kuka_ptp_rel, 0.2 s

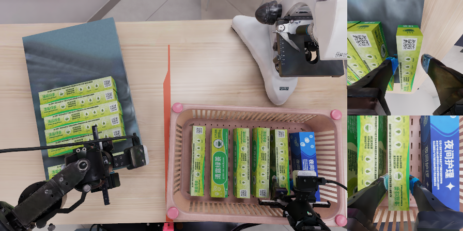R joints -25 22 18 83 23 15 -31, 198 -306 42, 53 -3 -85, -6 -100 -1, 27. L joints -50 -38 76 88 -51 -29 79, 260 141 114, -3 8 -100, -98 -19 2, 40. Camera 292 -18 714, 13 -1 -99, -3 -100 0

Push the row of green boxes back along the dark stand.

R: PTP_REL {A1 -3.69, A2 0.42, A3 3.50, A4 9.69, A5 3.44, A6 -0.94, A7 -7.14}
R: GRIP(0.0)
L: PTP_REL {A1 -1.34, A2 -2.28, A3 -1.42, A4 4.92, A5 -3.27, A6 2.60, A7 3.37}
L: GRIP(41.2)
